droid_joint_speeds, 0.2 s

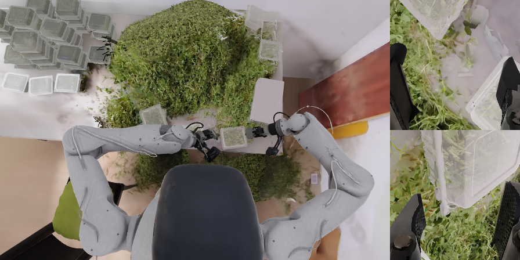R joints 4 -33 -35 -74 -132 22 -57, 380 -248 82, -13 70 -70, -13 69 71, 55. L joints 5 -56 16 -111 76 -25 -20, 333 -45 135, 15 -61 -78, -62 55 -56, 62. Camera 181 9 1135, 19 2 -98, 7 -100 -1

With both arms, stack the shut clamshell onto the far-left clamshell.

[0.00, 0.00, 0.00, 0.00, 0.00, 0.00, 0.00, 0.53, -0.04, -0.11, 0.07, 0.11, 0.74, -0.03, 0.40, 0.49]
